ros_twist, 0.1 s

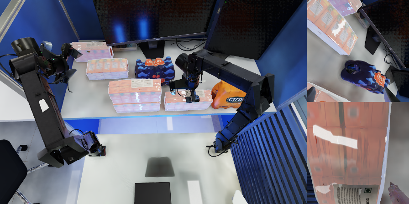R 241 -159 121, -3 -6 -100, 100 1 -3, 87. L 282 329 317, 72 -27 -64, 44 -53 72, 72. Camera -181 38 828, 47 -2 -88, -3 -100 1

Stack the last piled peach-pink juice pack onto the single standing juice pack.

right_twist: {linear: {x: 0.040, y: -0.133, z: 0.153}, angular: {x: 0.75, y: -0.32, z: -0.12}}
right_gripper: {position: 0.088}
left_twist: {linear: {x: 0.237, y: -0.054, z: -0.117}, angular: {x: -0.60, y: 0.86, z: 0.41}}
left_gripper: {position: 0.072}
